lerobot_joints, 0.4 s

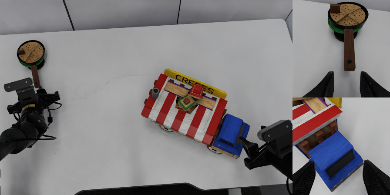R joints -34 48 -28 48 55 -78, 226 -293 204, 69 28 -67, 38 -93 0, 56. L joints -11 105 -45 -52 -27 33, 438 301 88, 77 21 -60, 26 -96 0, 30. Camera 24 -13 940, 40 -2 -92, -6 -100 0
{"right_j1.pos": -33.9, "right_j2.pos": 47.8, "right_j3.pos": -28.3, "right_j4.pos": 48.2, "right_j5.pos": 54.5, "right_j6.pos": -78.1, "right_grip.pos": 57, "left_j1.pos": -11.1, "left_j2.pos": 104.6, "left_j3.pos": -44.8, "left_j4.pos": -52.3, "left_j5.pos": -26.7, "left_j6.pos": 33.5, "left_grip.pos": 30}

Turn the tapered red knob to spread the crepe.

{"right_j1.pos": -33.9, "right_j2.pos": 47.8, "right_j3.pos": -28.3, "right_j4.pos": 48.2, "right_j5.pos": 54.5, "right_j6.pos": -78.1, "right_grip.pos": 57, "left_j1.pos": -0.8, "left_j2.pos": 92.1, "left_j3.pos": -41.0, "left_j4.pos": -49.6, "left_j5.pos": -8.4, "left_j6.pos": 41.5, "left_grip.pos": 31}
